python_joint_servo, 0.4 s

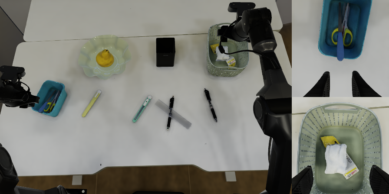R joints 5 138 -134 -5 67 8, 575 -262 165, 44 -2 -90, -3 -100 1, 66. L joints 27 92 -69 -6 61 34, 304 444 161, 17 -1 -99, -8 -100 -1, 23. Camera 8 1 887, 41 6 -91, 4 -100 -5
right.servo_j([0.080, 2.402, -2.343, -0.080, 1.169, 0.135])
right.gripper.move(0.066)
left.servo_j([0.473, 1.612, -1.197, -0.103, 1.070, 0.602])
left.gripper.move(0.023)

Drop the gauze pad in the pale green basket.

right.servo_j([0.081, 2.407, -2.375, -0.071, 1.208, 0.119])
left.servo_j([0.485, 1.597, -1.186, -0.125, 1.066, 0.625])
